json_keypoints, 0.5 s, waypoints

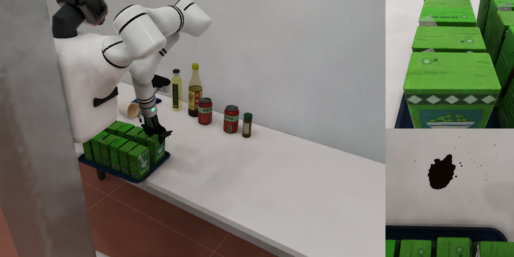R 238 -95 104, 32 7 -94, -1 -100 -8, 34. L 195 148 14, 0 -72 -69, -100 1 0, 0. Camera -659 -744 788, 75 42 -51, 49 -87 0
{"right": {"points": [199.7, -104.1, 217.5, 238.6, -68.1, 106.5, 238.0, -122.0, 102.0]}, "left": {"points": [195.9, 234.2, 97.6, 185.3, 147.9, 14.3, 205.3, 147.7, 14.3]}}

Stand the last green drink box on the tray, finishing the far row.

{"right": {"points": [199.9, -105.1, 217.6, 239.2, -64.4, 107.1, 238.4, -127.8, 101.8]}, "left": {"points": [195.9, 234.0, 97.6, 185.5, 147.8, 14.2, 205.5, 147.6, 14.3]}}
